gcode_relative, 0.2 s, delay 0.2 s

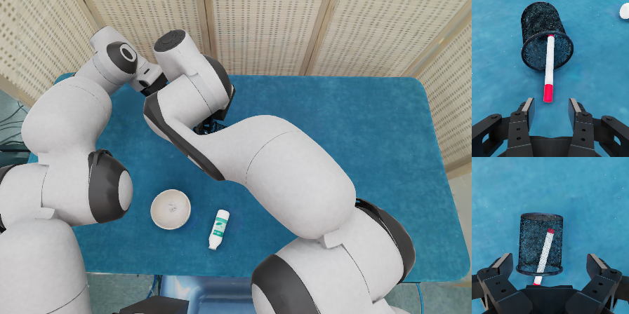R 605 123 143, -5 -22 -97, -98 19 1, 85. L 666 251 68, -29 -63 -72, -91 41 1, 40. Camera 244 6 876, 35 6 -93, 14 -99 -1

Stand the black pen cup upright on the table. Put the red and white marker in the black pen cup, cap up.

T1 G91 G1 X2.4 Y3.9 Z-5.5 A-0.3 B-0.3 C-0.3 S84.9
T2 G91 G1 X0.5 Y0.1 Z0.0 A0.0 B0.0 C0.0 S40.5
